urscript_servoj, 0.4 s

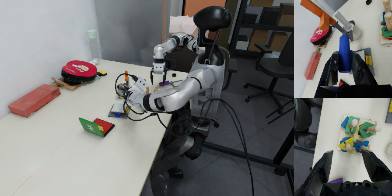R joints -87 -56 69 -29 36 58 60, 231 -51 121, -8 25 -97, 96 29 0, 54. L joints -66 90 -88 -7 -31 -26 -6, 334 127 147, 61 -71 -36, -67 -21 -72, 20. Camera -16 792 627, 28 -77 -57, -94 -35 0
servoj([-1.5216, -0.9703, 1.2109, -0.5077, 0.6308, 1.0173, 1.0522]) # right
rq_move(90) # right
servoj([-1.1441, 1.5712, -1.5326, -0.1157, -0.5356, -0.4500, -0.1134]) # left
rq_move(193) # left

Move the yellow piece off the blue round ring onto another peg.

servoj([-1.4452, -0.9364, 1.2591, -0.4878, 0.5909, 0.9819, 0.9776]) # right
rq_move(86) # right
rq_move(231) # left
